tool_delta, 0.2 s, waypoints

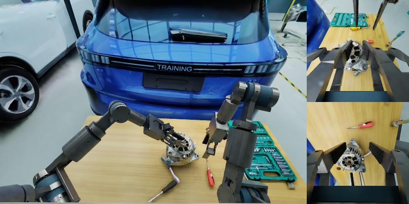R 246 627 349, -3 100 1, -24 0 -97, 66. L 141 613 381, 77 64 -1, -1 -1 -100, 29. Base. Camera 818, 0 68 73, 100 -1 0

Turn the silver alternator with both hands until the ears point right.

R500500500500500500502 L500500500500500500501 B509500500
